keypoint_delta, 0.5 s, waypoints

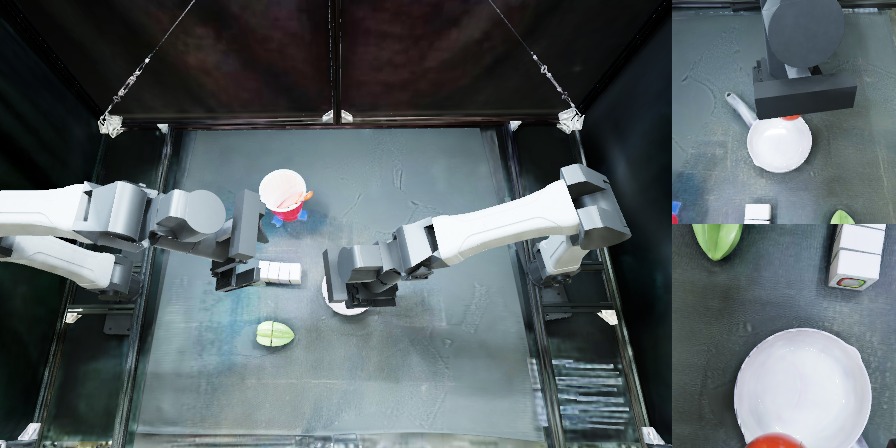R 62 860 202, -38 92 -5, -13 0 99, 47. L -142 698 213, 72 69 -1, -1 0 -100, 74. Camera 940, -2 93 37, 100 2 0

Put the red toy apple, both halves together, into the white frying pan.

R496494504496499508502499496 L500500500
